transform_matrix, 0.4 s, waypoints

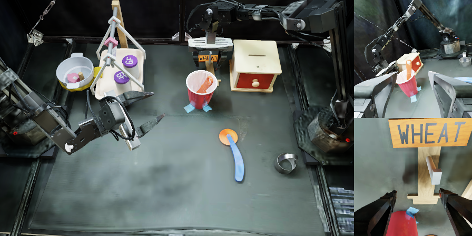R 271 -98 34, -19 0 -98, 5 -100 -1, 62. L -33 61 228, 52 -85 -3, -81 -48 -33, 54. Camera -427 -3 812, 52 1 -85, 3 -100 0
right matrix: 0.981 0.053 -0.188 0.271 0.055 -0.998 0.005 -0.098 -0.188 -0.015 -0.982 0.034; gripper: 0.062
left matrix: -0.271 -0.811 0.518 -0.033 -0.197 -0.480 -0.855 0.061 0.942 -0.334 -0.030 0.228; gripper: 0.054

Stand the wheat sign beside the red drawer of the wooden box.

right matrix: 0.976 0.062 -0.210 0.266 0.060 -0.998 -0.016 -0.102 -0.211 0.003 -0.978 0.012
